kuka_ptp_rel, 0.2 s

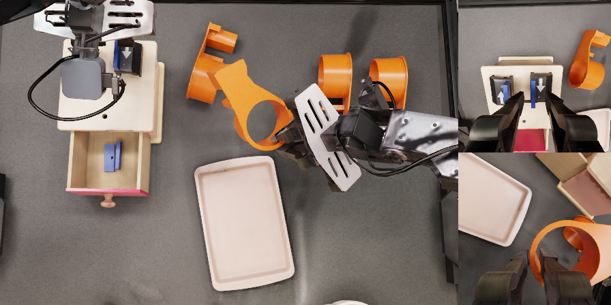R joints -19 -6 36 5 28 119, 126 -83 140, 13 50 -85, 77 49 41, 11. L joints 40 9 1 1 80 133, 270 161 175, 1 -1 -100, -3 -100 1, 27. Camera 0 3 833, 16 -2 -99, 0 -100 2

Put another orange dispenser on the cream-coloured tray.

R: PTP_REL {A1 2.79, A2 -2.51, A3 6.87, A4 -1.16, A5 -12.33, A6 -14.96}
R: GRIP(0.0)
L: GRIP(28.3)
